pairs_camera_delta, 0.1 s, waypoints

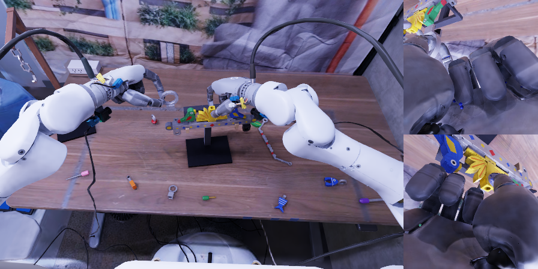R 30 -71 762, -27 52 81, 6 85 -52, 12, tips -45 -154 235, -44 -174 236, -19 -135 143, 4 -133 146, 21 -137 140. L -100 -93 682, 47 49 73, -17 -77 62, 5, tips -74 159 212, -75 173 214, -35 141 113, -14 141 110, 7 145 107. Camera 881, 0 -58 -81

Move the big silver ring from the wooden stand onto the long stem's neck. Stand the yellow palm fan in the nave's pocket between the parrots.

R: position x=+0 y=+2 z=+3 rotation rx=-0.2 ry=-0.2 rz=-0.3 grip=-12 thumb thumb_x=-1 thumb_y=+1 thumb_z=+1 index index_x=+0 index_y=+0 index_z=+0 ring ring_x=+0 ring_y=+0 ring_z=+0 | L: position x=+0 y=+0 z=+0 rotation rx=+0.0 ry=+0.1 rz=+0.1 grip=-5 thumb thumb_x=+0 thumb_y=+0 thumb_z=+0 index index_x=+0 index_y=+0 index_z=+0 little little_x=+0 little_y=+0 little_z=+0
